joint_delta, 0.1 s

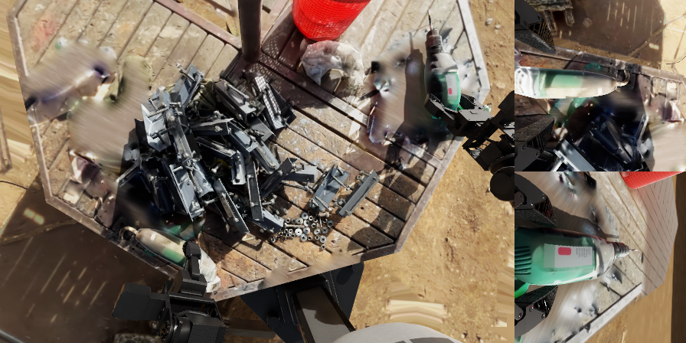R joints 4 -31 -1 -66 -36 8 6, 458 -510 27, 78 -12 -61, -19 -98 -5, 82. L joints 49 30 0 -135 78 8 71, 186 350 111, 28 35 -89, 78 -62 0, 92. Camera 343 116 752, 3 -4 -100, -24 -97 3

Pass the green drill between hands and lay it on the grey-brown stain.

R499500499502501495501459
